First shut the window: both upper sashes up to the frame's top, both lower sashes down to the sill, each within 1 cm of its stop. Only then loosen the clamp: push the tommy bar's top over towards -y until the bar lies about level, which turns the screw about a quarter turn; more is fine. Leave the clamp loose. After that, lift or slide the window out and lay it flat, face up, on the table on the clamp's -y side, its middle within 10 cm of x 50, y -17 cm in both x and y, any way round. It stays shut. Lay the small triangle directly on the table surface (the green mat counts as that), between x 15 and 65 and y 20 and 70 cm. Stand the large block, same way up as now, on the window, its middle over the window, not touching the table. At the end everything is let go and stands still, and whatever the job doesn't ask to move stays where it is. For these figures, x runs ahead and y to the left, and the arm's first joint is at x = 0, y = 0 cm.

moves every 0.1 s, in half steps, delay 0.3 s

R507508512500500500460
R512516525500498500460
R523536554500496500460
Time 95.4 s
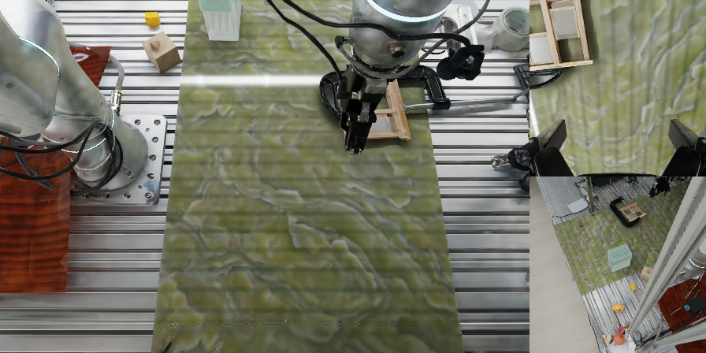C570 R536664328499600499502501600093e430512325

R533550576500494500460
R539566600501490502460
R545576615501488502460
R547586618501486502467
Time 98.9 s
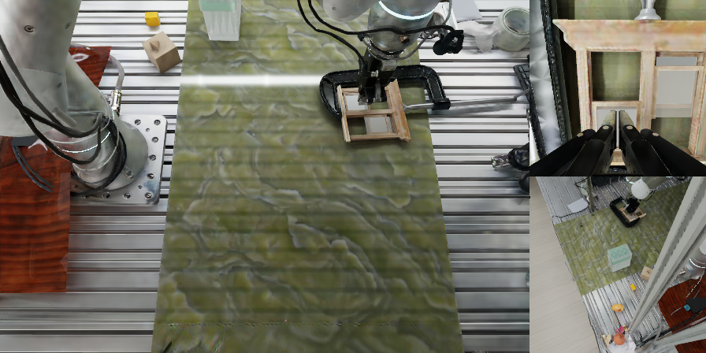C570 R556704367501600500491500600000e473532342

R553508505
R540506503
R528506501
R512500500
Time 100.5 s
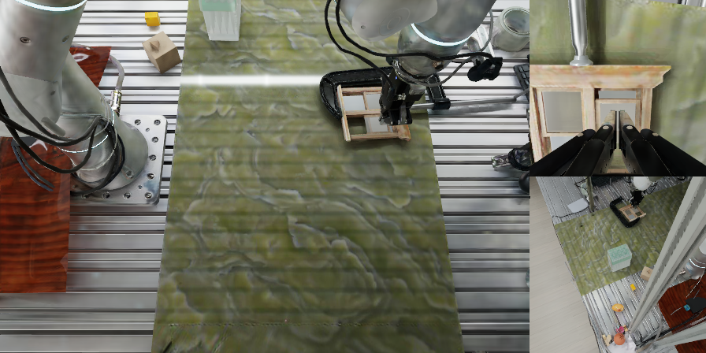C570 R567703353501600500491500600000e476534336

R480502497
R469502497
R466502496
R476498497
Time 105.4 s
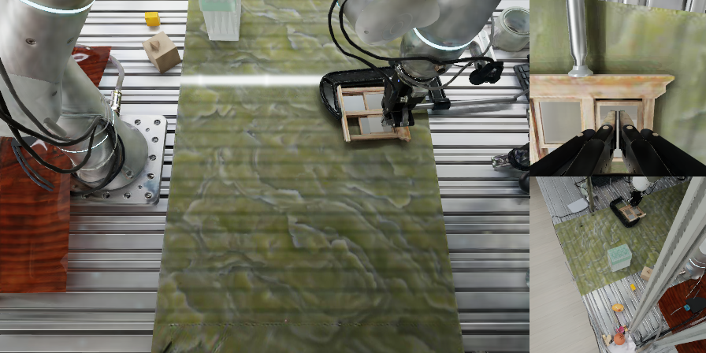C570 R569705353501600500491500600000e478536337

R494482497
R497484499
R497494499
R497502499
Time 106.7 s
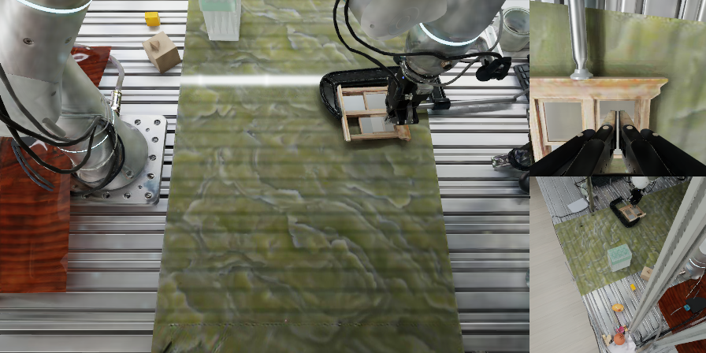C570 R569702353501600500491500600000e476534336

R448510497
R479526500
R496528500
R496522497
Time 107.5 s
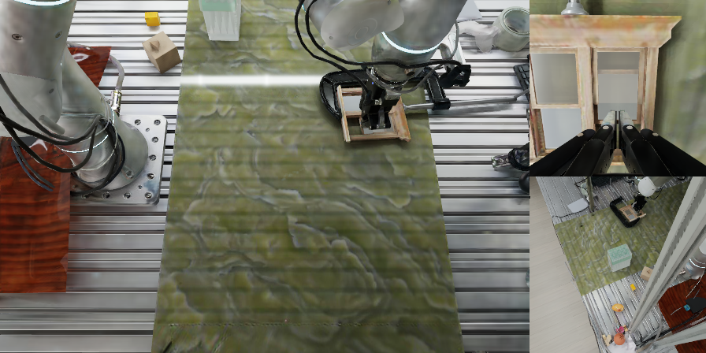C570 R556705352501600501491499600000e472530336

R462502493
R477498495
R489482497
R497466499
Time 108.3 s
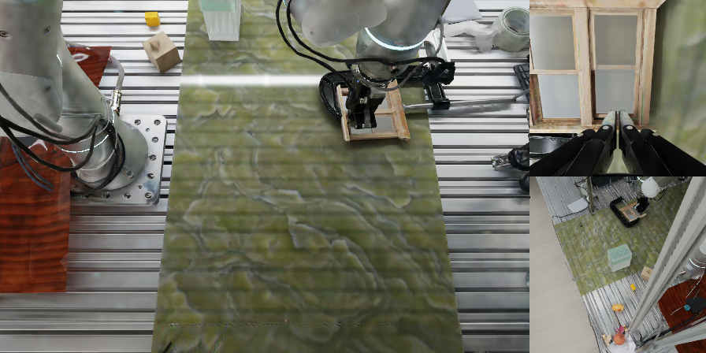C570 R548702351500600500491500600000e466527335

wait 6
R502486499
R503470501501502497500
R527450508502502495500
R542440514502500495500
R582448525504502491500
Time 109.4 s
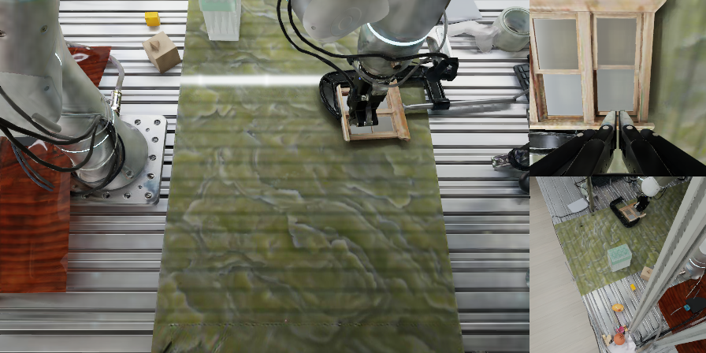C570 R549699351500600500491500600000e465525335

R613460536505504488500
R632482541506504485500
R643498544506504485500
R645506543506504485500
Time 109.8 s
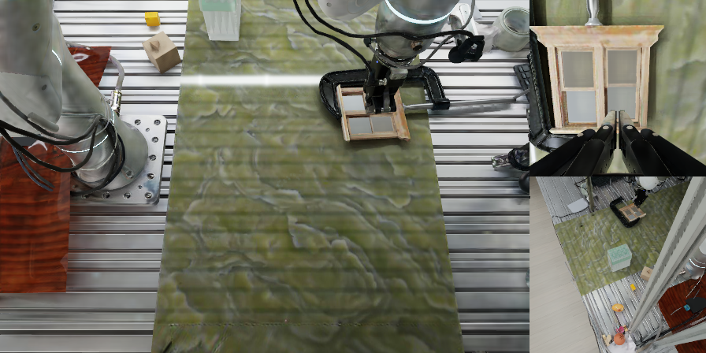C570 R561689355505600502493498600000e464525335

R648508544505504484500
R646506545505506484500
R644508546505504484500
R648508544505504484500
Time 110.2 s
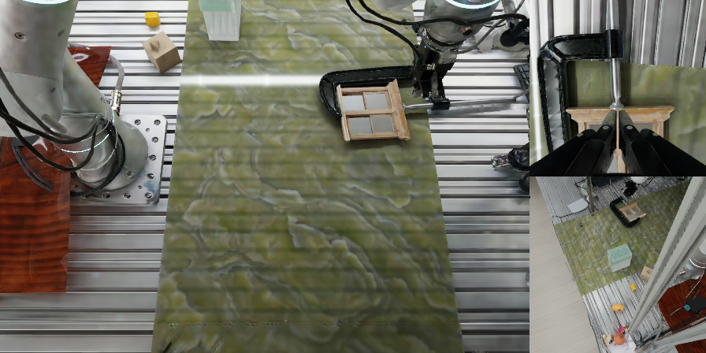C570 R585688363514599506495495600000e474532338

R648508542506506485500
R648510533506504485500
R649510525506504485500
R630512513503504489500
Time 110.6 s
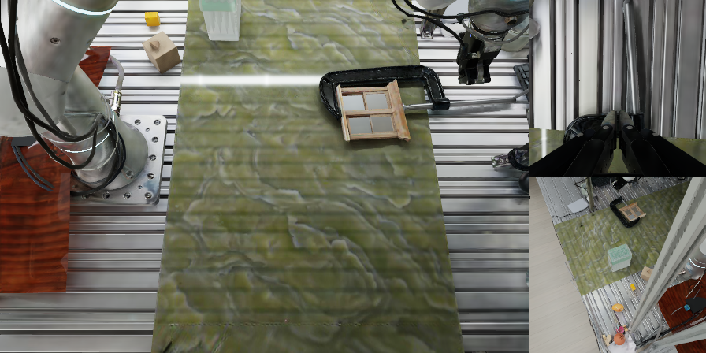C570 R612689372525596509498492600000e486545343

R615512505502502492500
R585508501501502493500
R563504498502502495500
R530504497
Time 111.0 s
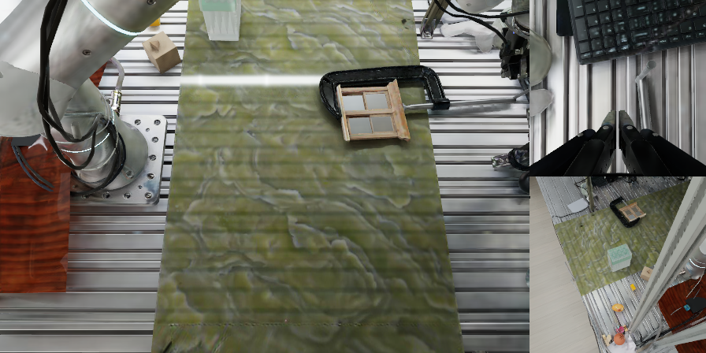C570 R637690377532594511500489599000e498561346

R515502499
R504502498
hold
R499504498
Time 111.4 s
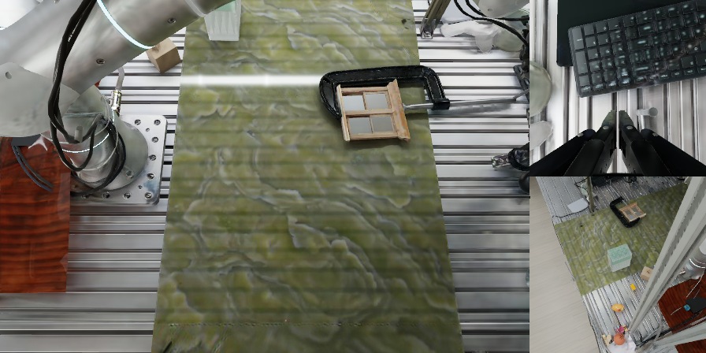C570 R647691377535593511500488599000e502570346

R499504498
hold
hold
hold
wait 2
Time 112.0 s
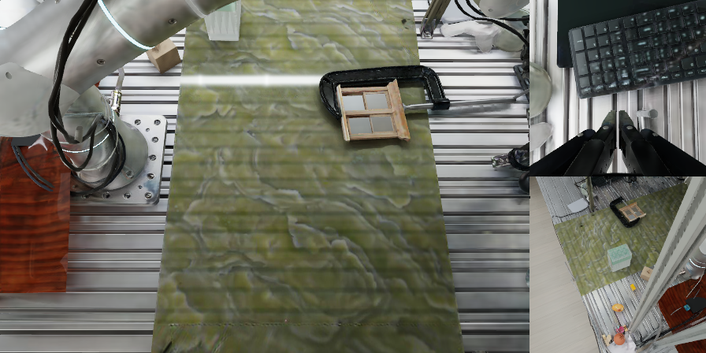C570 R648691377535593511500488599000e502570346

R501500493497500499500
R500500488
R502500478491500500500
R503496473488500500500
R507496471488500500500
R506498469487500501500
R508502466486500499500
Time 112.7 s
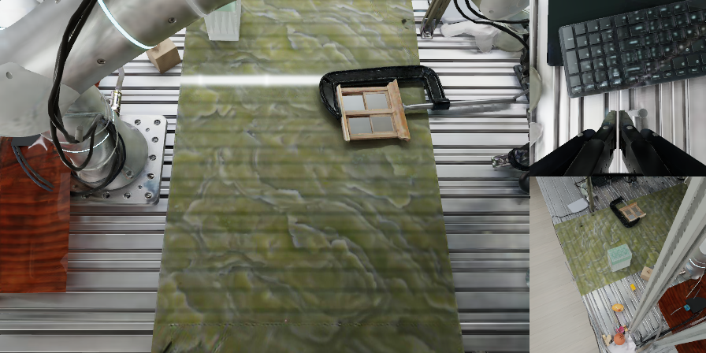C570 R648692373535594507500492600000e502571346

R508508466486500499500
R506520460484500500500
R505528459484500500500
R501536465487500501500
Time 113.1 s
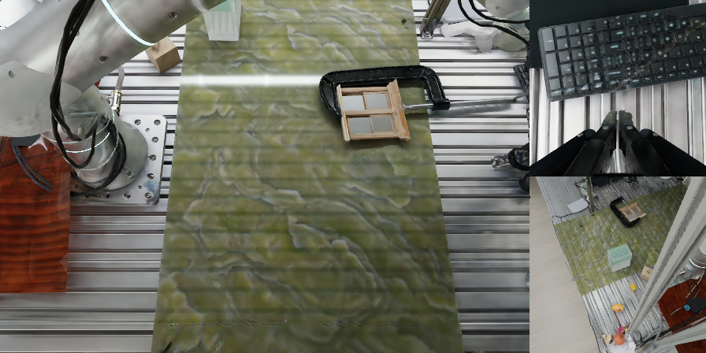C570 R649692367535594499500501600000e503572349

R501538470487502501500
R502538478491502500500
R501534486494500501500
R501526490
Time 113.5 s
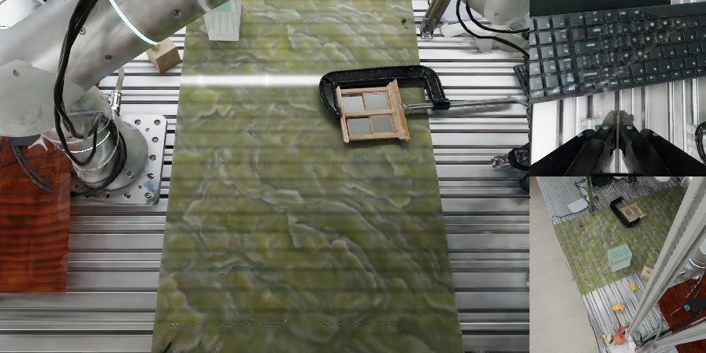C570 R650698360535593489501512599000e504575351

R502520495
R502514499
R502508499
hold
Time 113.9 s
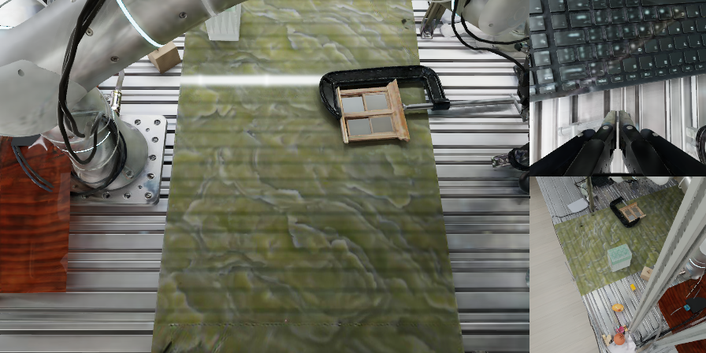C570 R650703358535593487500514599000e505579352

hold
hold
hold
R496486505497500499531
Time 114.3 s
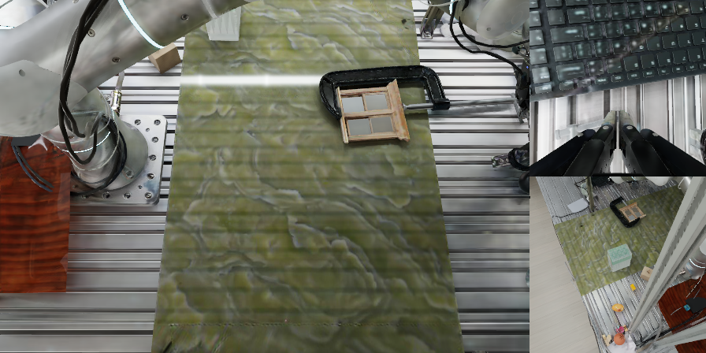C570 R650704357534593487500514599000e505580352

R490474508497500499531
R469452515500498500529
R454434516502498499514
R416432514502500504500
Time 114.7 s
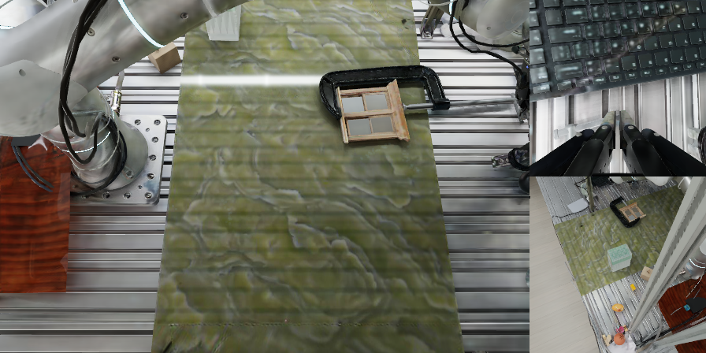C570 R649704357534593486501515599009e504578353

R387440510501498506500
R361464506502498512500
R346482498505498518500
R342494496506496519500
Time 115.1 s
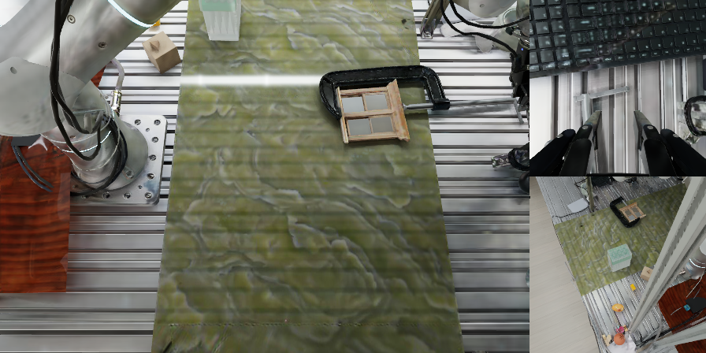C570 R639693360535593487500514599031e497563353

R342496496507496521500
R345496496508496523500
R349494499509496520500
R350494501509498520500
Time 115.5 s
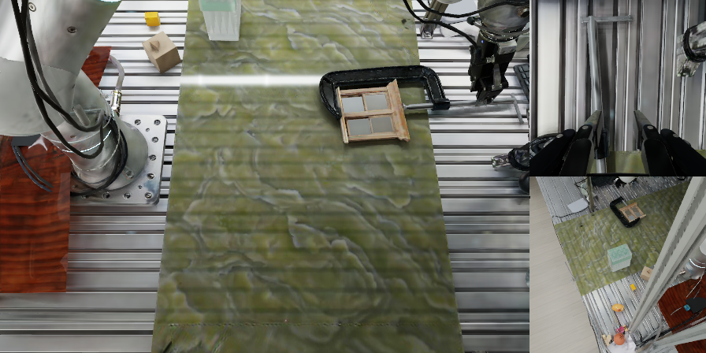C570 R612689360524596490496511599031e485545350

R344496499509496520500
R356502499507496517500
R359508498506498515500
R383526498504498511500
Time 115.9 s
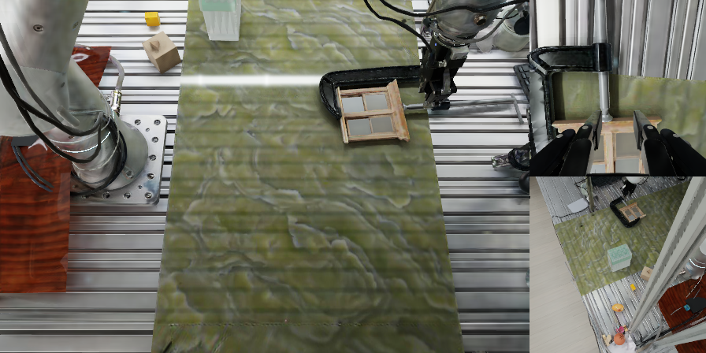C570 R583689359510599496493504600031e474533343

R407540497502498508500
R442544498
R467542498
R487526498
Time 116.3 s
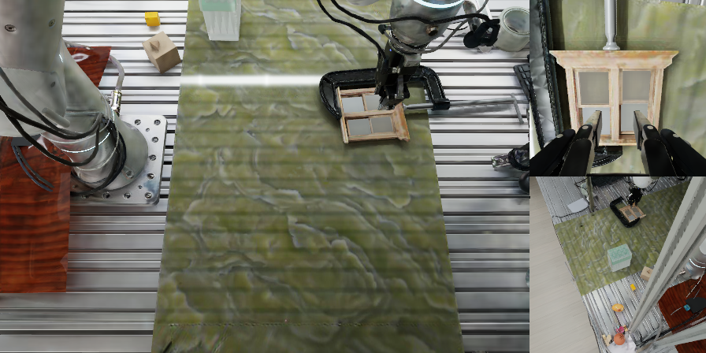C570 R561692359503600500491500600031e466526338

R490512499
R496502500
hold
hold
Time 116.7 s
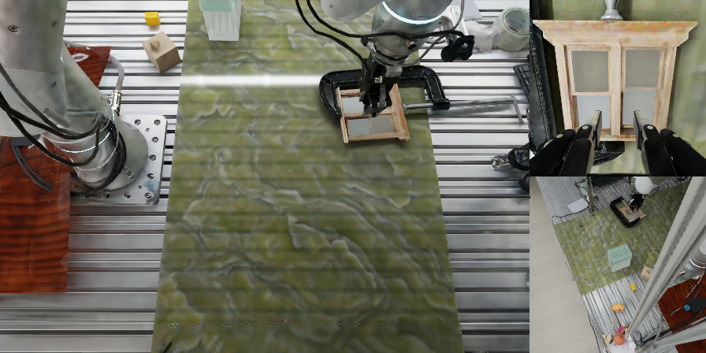C570 R555698359501600501491500600031e467527339

R498512501
R497522499
R494536497
R492542498
R492536498
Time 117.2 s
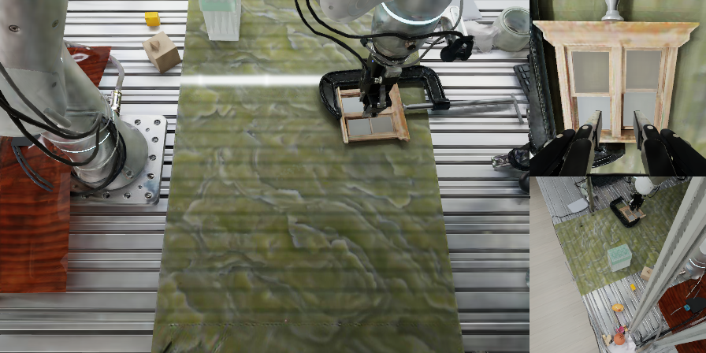C570 R555699359501600501491499600031e468528339

R492526498
R496514497
R497506499
hold
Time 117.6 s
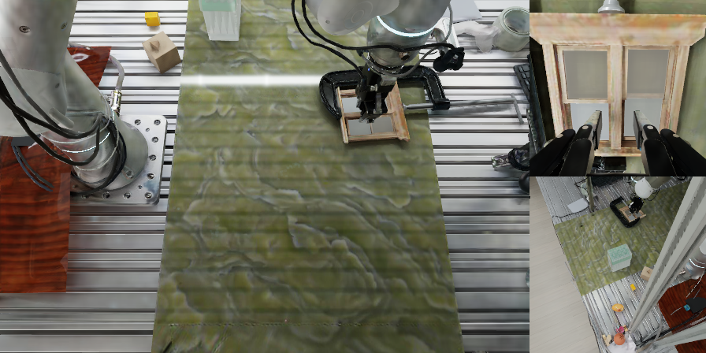C570 R555705359501600501491499600031e471530340

hold
hold
R500500500500502500470
R500502500500502500470
R500502500500500500472
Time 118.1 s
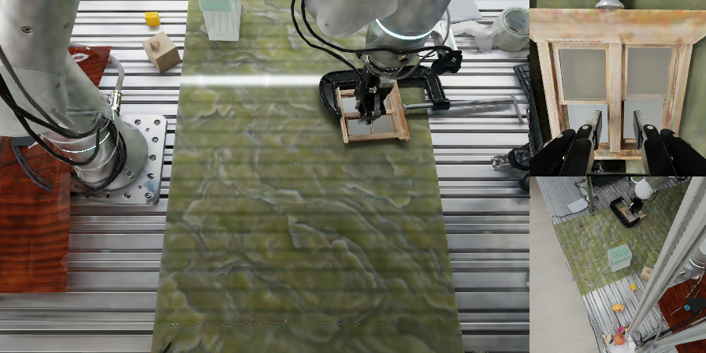C570 R555706359501600500491500600031e472531341

R499502498500500500489
R499502498500500500489
R499502498500500500489
R499500498
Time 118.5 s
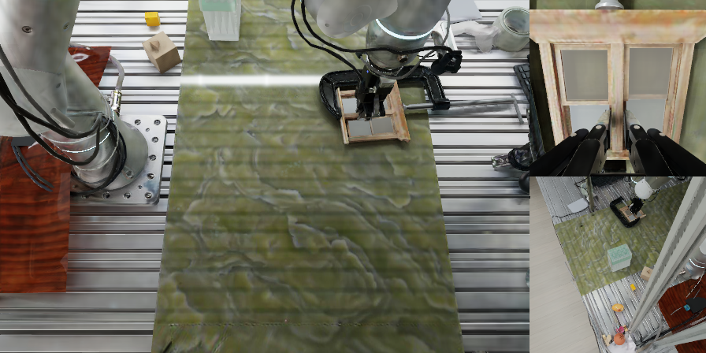C570 R555706359501600500491500600011e472531341

R499500498
R499490498
R500478500
R500466500
R502460504
R498452488
R494448473
R484452434
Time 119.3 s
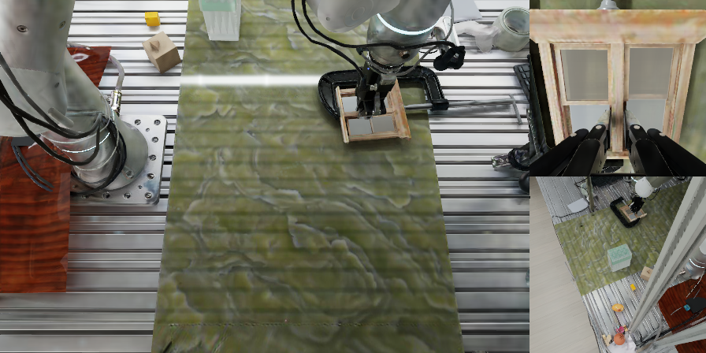C570 R554702358500600500491500600011e469529340

R472462404
R460478378
R456488367500506500490
R454494363498506501490
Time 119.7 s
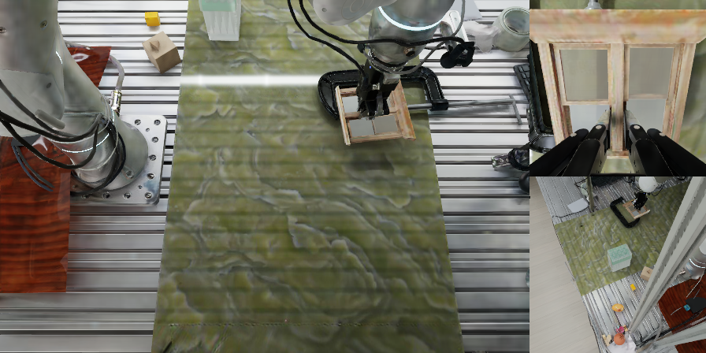C570 R552694351501600500489500599011e462524335

R453498361498506501490
R455506365
R453512364500508500490
R458528382500508500490
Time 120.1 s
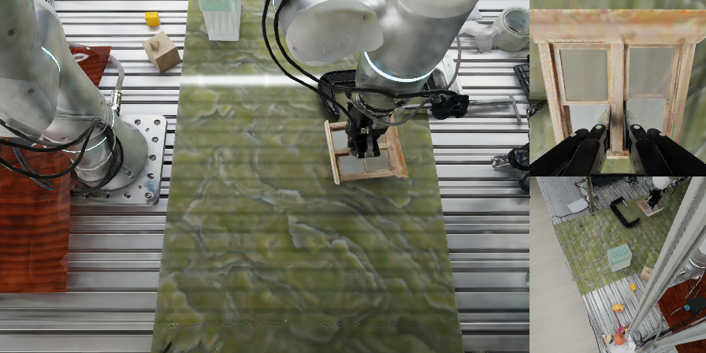C570 R544692327501600500489500599011e456520328

R463540399500506500490
R471552436
R478558464
R486548487
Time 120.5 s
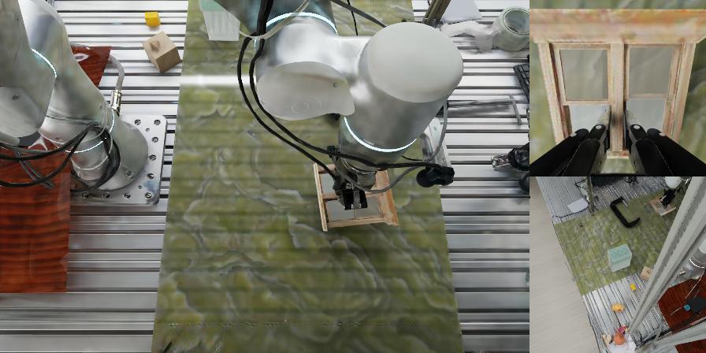C570 R537695304502600500490500600011e454520322

R491536496
R496518497
R499506498
hold
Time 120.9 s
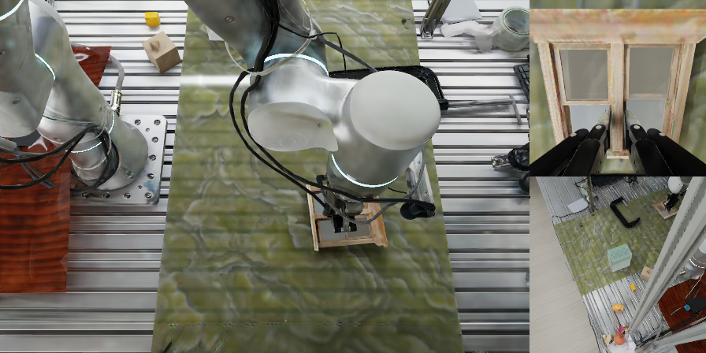C570 R534704298501600500491500600011e461524319

hold
R502500499500500500528
R502500499500500500528
R501490497500500500528
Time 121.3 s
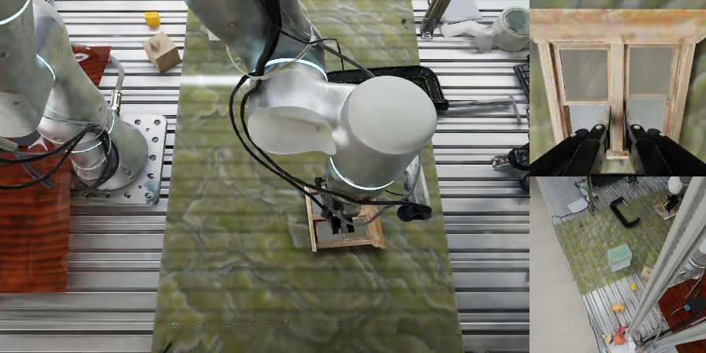C570 R534706298501600500492500600011e462525319

R499478498500500500516
R501452502
R503434505
R494416526501496497500
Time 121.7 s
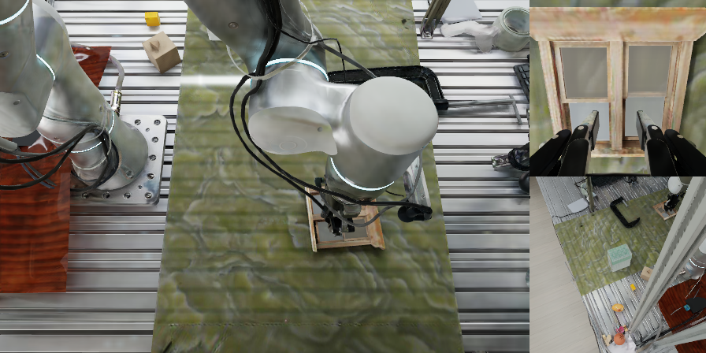C570 R533705297500600500492500600038e461524319

R481408545499492498500
R457420579497480499500
R437436605497470499500
R415464624497464504500
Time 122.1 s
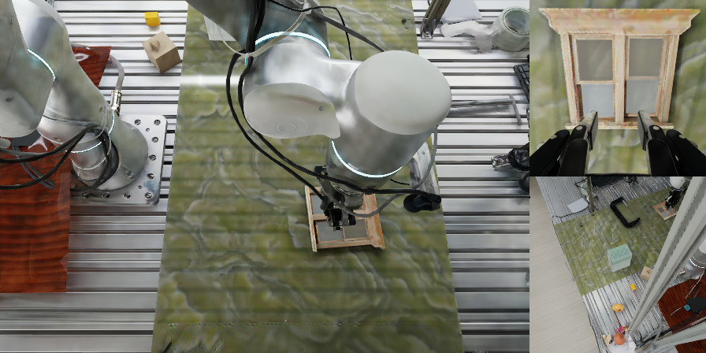C570 R531693299499600500491500600039e450519320

R410480627497458504500
R407492629496454505500
R404496628494452506500
R405496630494448506500
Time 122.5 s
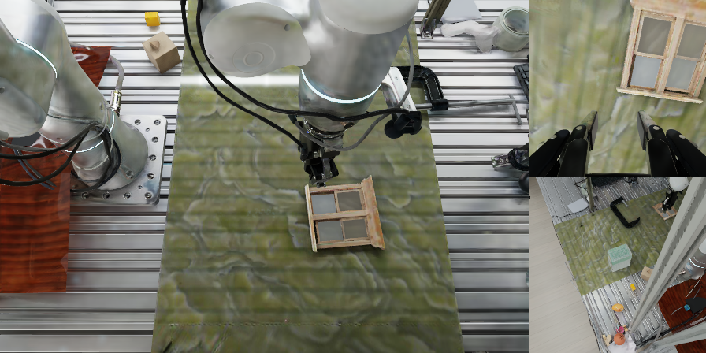C570 R517683321498600498469502595039e429512324

R407496629494448506500
R407496629496446505500
R408496628496446505500
R407496626494448506500
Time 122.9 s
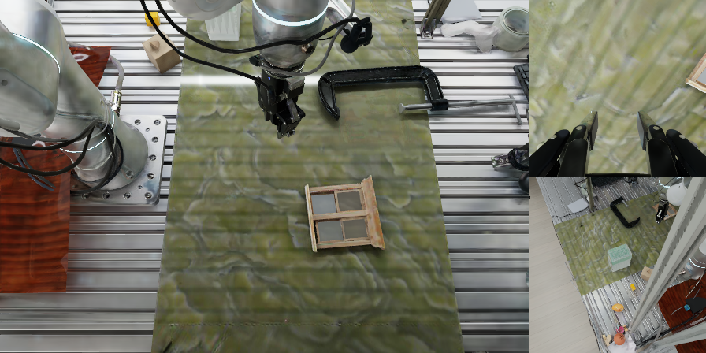C570 R502682341496600493444503583039e418511325

R406496627494448506500
R401494623496448505500
R395494620497450504500
R382494606497456504500
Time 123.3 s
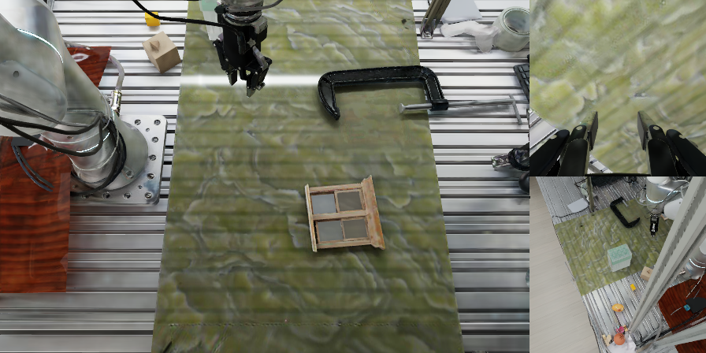C570 R484682364494599488420503560039e413511324

R373494597496458505500
R366494576497464504500
R359494564499468503500
R380496543498480501500
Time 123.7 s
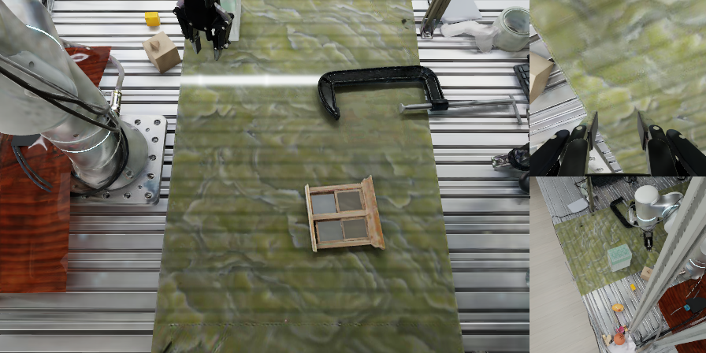C570 R464681385495599484406501534039e413511324

R398500535500488500500
R433510523500492500500
R458518512500494500500
R477514499
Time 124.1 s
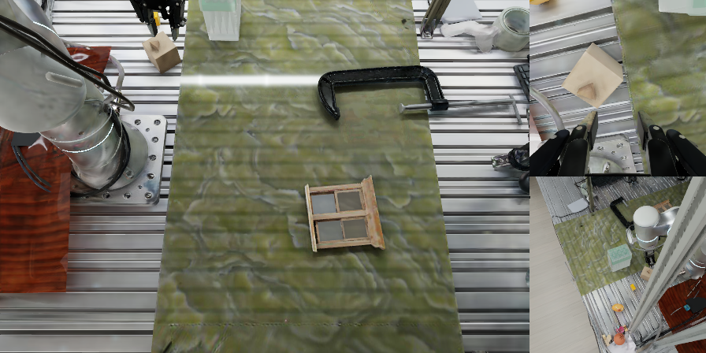C570 R441680395496598482402500521039e413511323

R488508491
R495502496
hold
hold
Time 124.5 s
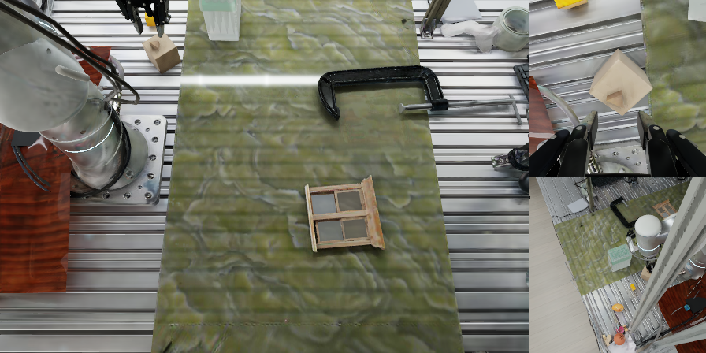C570 R433682398497598482402500519039e416511325

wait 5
R500502500
R500506500
R500506500
R500506500
R503506501
R503508501
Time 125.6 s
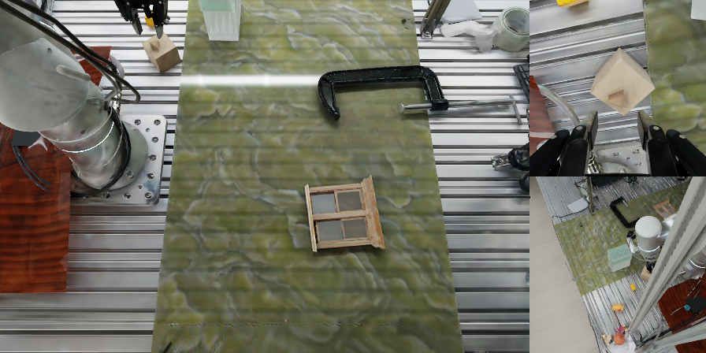C570 R433683398497598482402500518039e417511325

R502508499
R500508500
R500506500
R500506500
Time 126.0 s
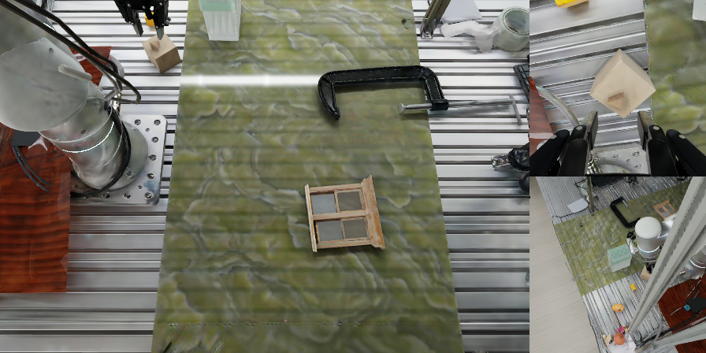C570 R433684398497598482402500518039e418511326

R502506499
R502506499
R503508501
R503506501
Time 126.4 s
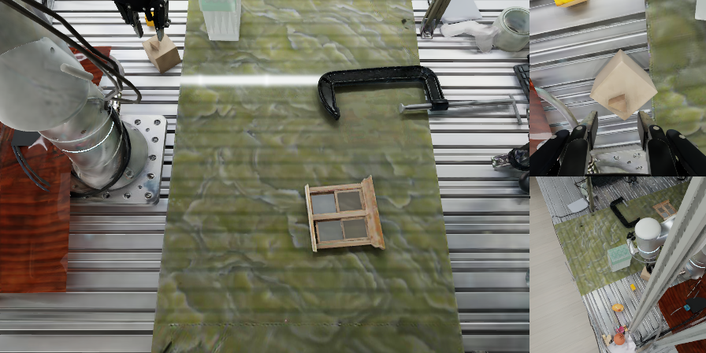C570 R433685398497598482402500518039e419511328

R502506499
R502506499
R500506500
R500506500
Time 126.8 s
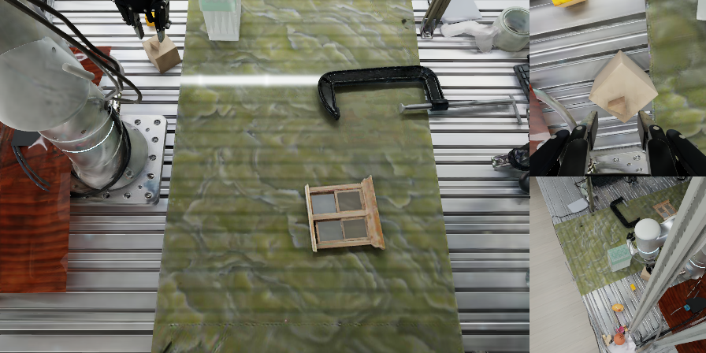C570 R433686398497598482402500518039e421511329

R502506499
R502508499
R502508499
R500508500
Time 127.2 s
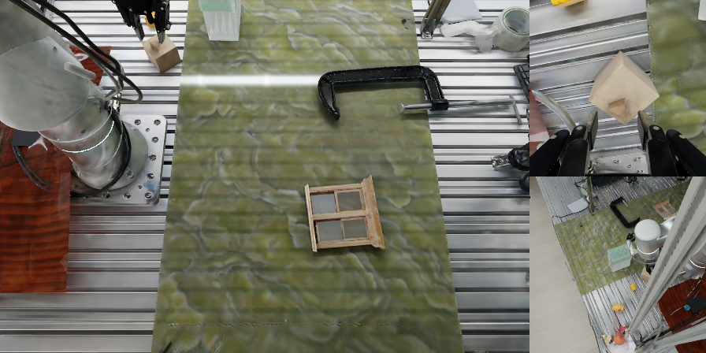C570 R433687398497598482402500518039e422511330

R502506499
R502506499
R503506501
R500508500
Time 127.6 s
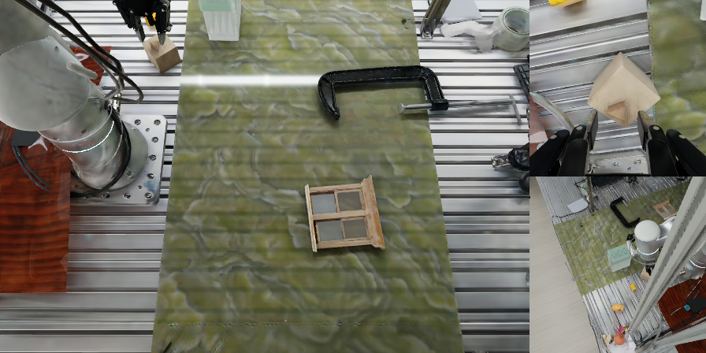C570 R433688398497598482402500518039e423511331

R500508500
R502508499
R502506499
R502506499
